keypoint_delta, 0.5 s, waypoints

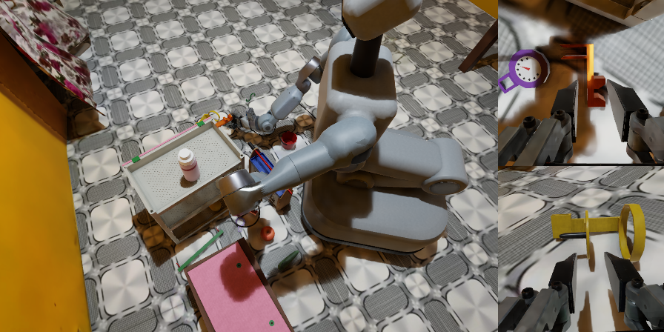R -165 1291 1042, -87 37 31, 38 10 92, 26. L 1 1290 520, -15 98 9, 52 0 86, 25. Camera 1366, 0 87 50, 100 0 0

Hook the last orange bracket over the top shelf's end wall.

R500500501498499495501499504 L497530501504500505497500494
